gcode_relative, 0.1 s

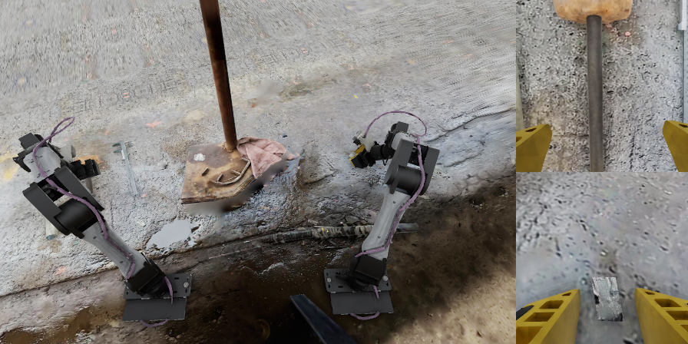R 476 -411 13, 42 53 -74, 78 -63 0, 46. L 344 609 109, 33 12 -93, 39 -92 2, 94. Camera -190 -3 916, 56 -1 -83, -3 -100 -1

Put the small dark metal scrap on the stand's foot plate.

T1 G91 G1 X-0.3 Y-0.3 Z0.0 A0.0 B0.0 C0.0 S45.5
T2 G91 G1 X0.4 Y-0.1 Z0.1 A0.0 B0.0 C0.0 S94.2
